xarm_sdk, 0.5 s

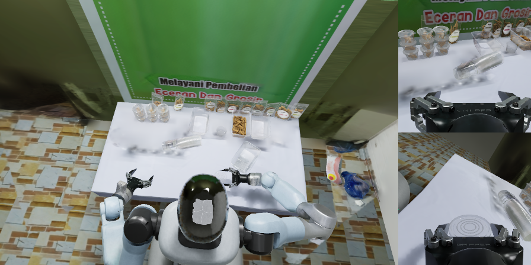R 354 -109 83, 12 90 -42, 89 9 45, 76. L 299 318 229, 78 -25 -57, -28 -96 4, 104. Camera -90 11 1477, 47 2 -88, 8 -100 2
right.set_servo_cartesian([354.3, -109.1, 83.5, 132.8, -51.9, 136.3])
right.set_gripper_position(626)
left.set_servo_cartesian([299.5, 318.0, 228.8, 176.4, -54.9, -13.6])
left.set_gripper_position(850)

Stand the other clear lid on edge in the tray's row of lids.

right.set_servo_cartesian([382.8, -125.4, 116.4, 127.2, -32.6, 150.7])
right.set_gripper_position(567)
